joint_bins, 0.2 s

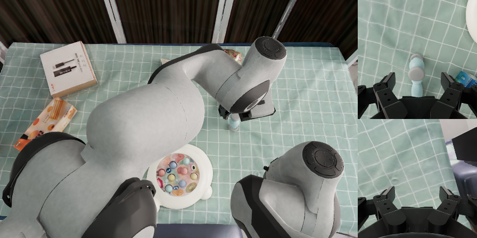R joints -22 -18 27 -167 16 150 56, 335 -246 113, 0 0 -100, -93 36 0, 75. L joints -22 43 -19 -84 16 124 73, 572 -180 109, -1 0 -100, -28 96 0, 75. Camera 209 -5 865, 40 2 -91, 6 -100 0

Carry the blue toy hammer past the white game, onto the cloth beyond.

128 128 128 128 128 128 128 226 128 128 128 128 128 128 128 226
